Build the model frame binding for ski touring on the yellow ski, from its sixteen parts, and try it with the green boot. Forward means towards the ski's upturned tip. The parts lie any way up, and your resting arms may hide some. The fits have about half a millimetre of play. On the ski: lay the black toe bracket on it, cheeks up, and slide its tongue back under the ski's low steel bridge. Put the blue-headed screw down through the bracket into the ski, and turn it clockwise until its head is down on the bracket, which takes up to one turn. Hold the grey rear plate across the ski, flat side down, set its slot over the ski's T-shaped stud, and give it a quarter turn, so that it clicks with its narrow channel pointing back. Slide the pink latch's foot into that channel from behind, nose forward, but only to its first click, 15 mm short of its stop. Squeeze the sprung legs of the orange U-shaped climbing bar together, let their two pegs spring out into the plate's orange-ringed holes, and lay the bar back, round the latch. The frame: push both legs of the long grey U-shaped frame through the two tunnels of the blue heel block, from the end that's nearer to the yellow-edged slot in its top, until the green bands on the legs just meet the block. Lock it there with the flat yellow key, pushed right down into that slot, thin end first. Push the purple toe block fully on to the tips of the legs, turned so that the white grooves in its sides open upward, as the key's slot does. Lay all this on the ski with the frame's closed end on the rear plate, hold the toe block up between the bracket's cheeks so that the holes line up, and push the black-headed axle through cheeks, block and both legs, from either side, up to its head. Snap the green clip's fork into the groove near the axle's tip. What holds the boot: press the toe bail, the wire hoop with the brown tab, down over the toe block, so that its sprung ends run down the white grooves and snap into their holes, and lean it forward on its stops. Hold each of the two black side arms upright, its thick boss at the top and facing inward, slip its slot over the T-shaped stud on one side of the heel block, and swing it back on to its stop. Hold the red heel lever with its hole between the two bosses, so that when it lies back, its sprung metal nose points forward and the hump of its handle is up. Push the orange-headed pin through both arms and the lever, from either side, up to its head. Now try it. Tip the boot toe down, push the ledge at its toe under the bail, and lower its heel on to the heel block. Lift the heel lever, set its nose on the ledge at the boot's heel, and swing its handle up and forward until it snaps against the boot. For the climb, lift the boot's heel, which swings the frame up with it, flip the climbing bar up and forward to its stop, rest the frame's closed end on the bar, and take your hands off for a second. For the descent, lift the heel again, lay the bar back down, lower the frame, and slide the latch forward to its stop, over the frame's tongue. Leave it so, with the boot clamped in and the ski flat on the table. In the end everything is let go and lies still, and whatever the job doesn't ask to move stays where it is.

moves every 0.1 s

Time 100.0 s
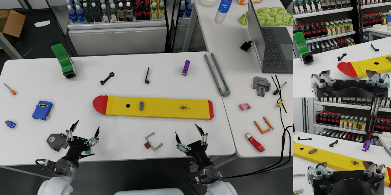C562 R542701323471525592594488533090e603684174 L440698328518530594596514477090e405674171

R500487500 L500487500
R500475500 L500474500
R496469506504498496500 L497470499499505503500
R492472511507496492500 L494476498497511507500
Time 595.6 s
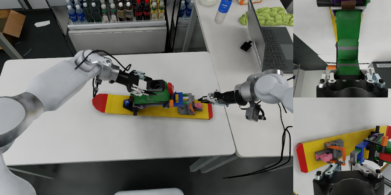C562 R560692350443577529421439505019e633586263 L511676356590543494507499600054e416604285

L484491503499499488490
Re495493502 L487494503499499491490
R496505502e492495508 L492497502499500495490
R493511504 L497499501
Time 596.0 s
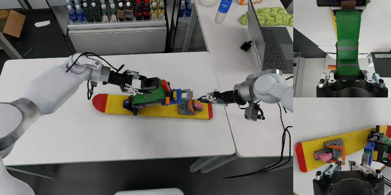C562 R559692351443577529421439505019e631585265 L507674356594533494507499600054e413609284

R490517505
R489518504500499501500
R490515504
R494510502
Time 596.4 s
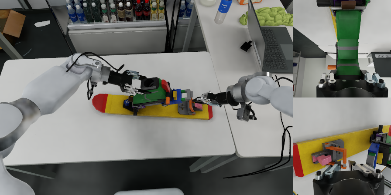C562 R555698353442576529421439505019e628588269 L507674356594533494507499600054e413609284

R495508502
R495508503
R494508502e491499509
R494506502e492499508
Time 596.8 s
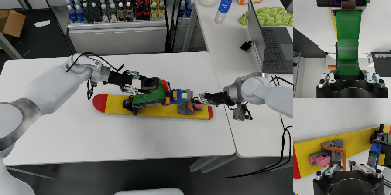C562 R553701354442576529421438504019e626588272 L507674356594533494507499600054e413609284

R497507500
R497507501
R495506501
R496503501
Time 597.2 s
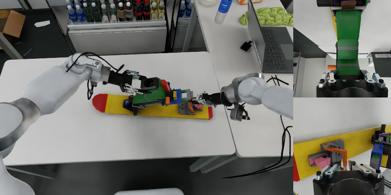C562 R552703355442576529421439505019e625589274 L507674356594533494507499600054e413609284

R499502500
hold
hold
hold
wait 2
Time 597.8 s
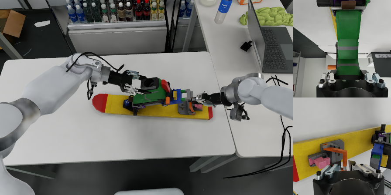C562 R552703355442576529421438504019e624589274 L507674356594533494507499600054e413609284

R500501499499500500489
R500500499500500500489
R500500500500500500494
hold
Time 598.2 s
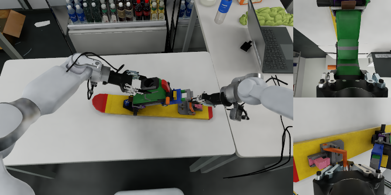C562 R551703355442576529421438505010e624589274 L507674356594533494507499600054e413609284

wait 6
R506499499500500497500
R513497498499500494500
R521497498499500491500
R526499498499500489500
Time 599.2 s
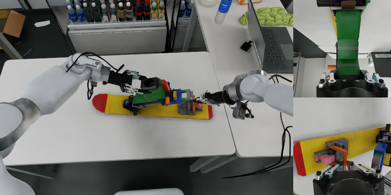C562 R557702355449581528416445505010e624586273 L507674356594533494507499600054e413609284

R528505497499500487500
R528510497499500486500
R523515497499499487500
R520518498500499487500
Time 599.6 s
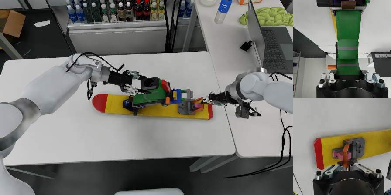C562 R567706354465590527408462506011e621582274 L507674356594533494507499600054e413609284

R519524497499500487500 L504502500501500504490
R514527496498500487500 L509505500501500507490
R507524497499499490500 L514508499501500511490
R502521498499499492500 L516510498502500513490
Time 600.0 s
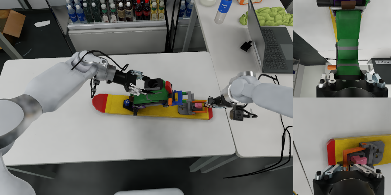C562 R572715354480594527403478506011e615583279 L511676356590544494507499600054e416604285

R501516498499500494500 L518512497502500515490
R500510498500500496500 L517513498502500514490
R500505498 L511508498501501509490
R499503498 L508507499501501508490
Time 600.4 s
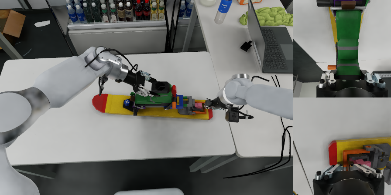C562 R572718354484595527402482506010e613584281 L517680356581558495507499600054e422598287

R500502499 L508508499501500508490
R500502499 L508507499501500508490
R499502498 L506506499501500506490
R499502498 L504503499501501503490e503500501
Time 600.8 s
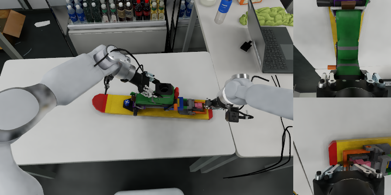C562 R572718354485595527402482506010e613584281 L520683356576565495507499600054e426595288

R500502499 L503503499500501503490
R500502499 L504504500500500504490
R500502499 L504504500501500504490
R500501499 L504504499501500504490
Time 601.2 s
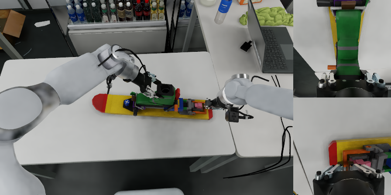C562 R572718354485595527402482506010e613584281 L521685356572569496507499600054e428595289

R499502498 L504504499501500504490
R500502499 L502502499
R500501499 L502501499e500503501
R500501499 L502501500e499504501
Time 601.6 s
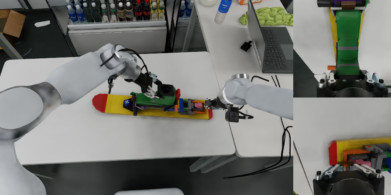C562 R572718354485595527402482506010e613584281 L521685356570571496507499600054e428594289

R499502499 L502501500
R499502499 L502501499
R500501499 L502501499
R500501499 L502501500
R500502499
R500502499
R500502499
R500502498
R500502498
R500501499
R500501499499500500506
R500501499499500500506
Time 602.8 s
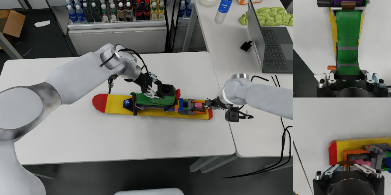C562 R572718354485595527402482506012e612584281 L521685356570571496507499600054e428594289

R500501499500500500505
R501502499
R502496497
R503491496
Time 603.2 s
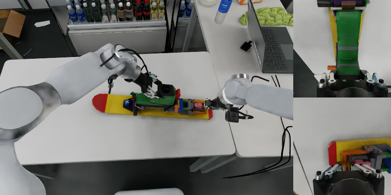C562 R573717353485595526402483506015e613583280 L521685356570571496507499600054e428594289

R503485495
R502480498
R496487502501500506500
R491495505501500512500
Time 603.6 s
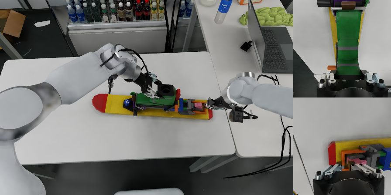C562 R572713352479594526403477505015e616581278 L521685356570571496507499600054e428594289

R491498506501500509500
R491499505500501504500
R491497504
R493497503
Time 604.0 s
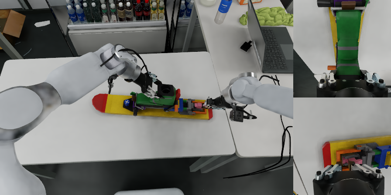C562 R569713353474593526404471506015e617583277 L521685356570571496507499600054e428594289

R493497503
R492497503
R490497503
R488497503
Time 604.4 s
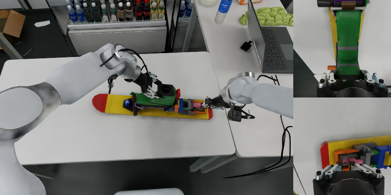C562 R567713353474593526404472506015e616583278 L521685356570571496507499600054e428594289

R488497503
R491497502e502502500
R495497502e503502499
R497498501
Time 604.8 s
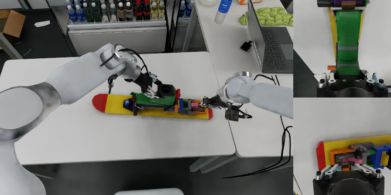C562 R565713353474593526404472506015e616584279 L521685356570571496507499600054e428594289

R497498501
R497497501
R497497501
R498498501
R498498501
R498498501
R498498501
R498499501
R499499501
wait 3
L501501500500501500514
L501501500500501500514
